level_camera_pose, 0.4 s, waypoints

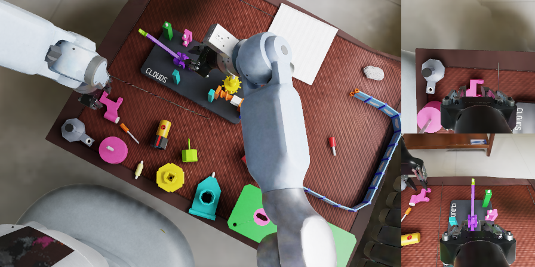R -32 1029 347, -50 82 29, 48 -1 88, 25. L -244 1084 254, -1 100 -2, 45 2 89, 36. Camera 1118, 0 99 15, 100 0 0
R492757337450582529548499588025 L439771314499600498545502589036

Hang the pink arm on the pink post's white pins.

R492757337449581529548499588026 L439776313498600498545503589032
